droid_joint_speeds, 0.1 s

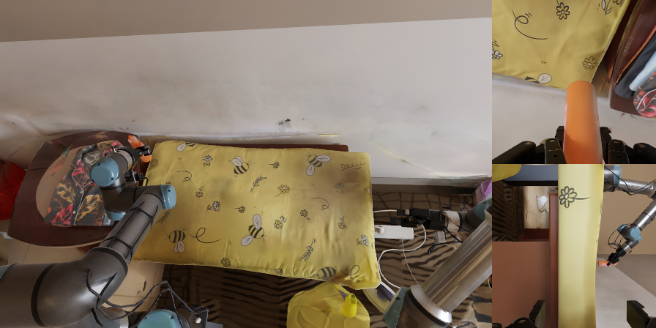R joints 50 -38 107 -70 -38 -90, 461 -341 454, 5 100 0, 0 0 100, 88. L joints 96 -82 122 -175 -86 -4, 598 614 708, 69 14 -71, -20 98 0, 42. Camera 19 20 1687, 46 16 -87, 9 -99 -13

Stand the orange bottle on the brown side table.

[0.00, 0.00, 0.00, 0.00, 0.00, 0.00, 0.00, 0.54, 0.24, -0.39, 0.17, -0.04, 0.03, 0.97]
